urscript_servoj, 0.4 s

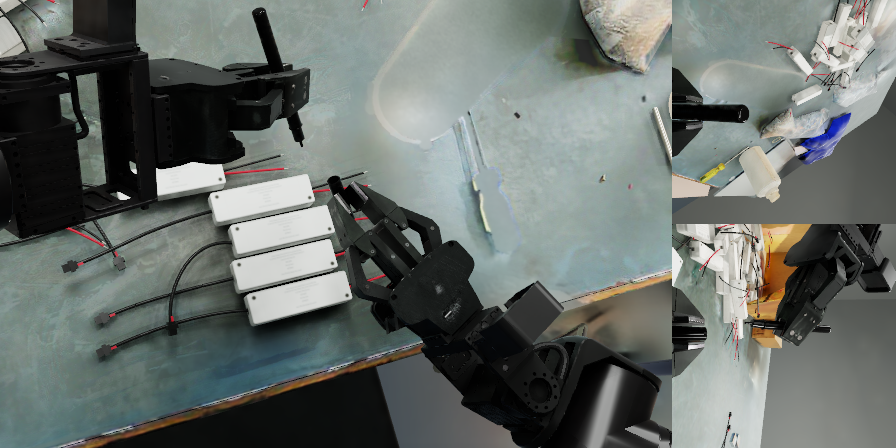R joints 31 -33 38 -115 -4 -17 -21, 301 -48 135, 90 44 -4, 44 -90 0, 12. L joints -12 32 -18 -115 85 65 1, 389 2 206, 22 -89 -40, -59 -45 67, 12. Camera 188 170 719, 16 -32 -93, -26 -92 28
servoj([0.5399, -0.5720, 0.6627, -2.0020, -0.0650, -0.3047, -0.3608]) # right
rq_move(228) # right
servoj([-0.2088, 0.5634, -0.3159, -2.0092, 1.4759, 1.1321, 0.0099]) # left
rq_move(226) # left

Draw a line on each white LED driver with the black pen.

servoj([0.5199, -0.5474, 0.6764, -2.0110, -0.0557, -0.2738, -0.3598]) # right
rq_move(255) # right
servoj([-0.2091, 0.5492, -0.3131, -1.9945, 1.5015, 1.1362, 0.0199]) # left
rq_move(255) # left
